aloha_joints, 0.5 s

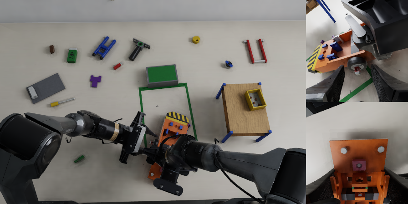R joints 58 101 -45 3 30 -106, 155 -40 31, 7 16 -98, 31 94 17, 80. L joints -26 118 -42 88 -49 -2, 220 6 37, -9 -78 -62, -85 38 -35, 49. Camera 3 3 850, 41 -1 -91, -2 -100 0
[-0.461, 2.062, -0.735, 1.537, -0.858, -0.030, 0.49, 1.013, 1.763, -0.786, 0.060, 0.518, -1.858, 0.80]

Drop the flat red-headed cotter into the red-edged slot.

[-0.335, 2.027, -0.761, 1.619, -0.871, -0.153, 0.49, 1.013, 1.764, -0.786, 0.060, 0.518, -1.858, 0.39]
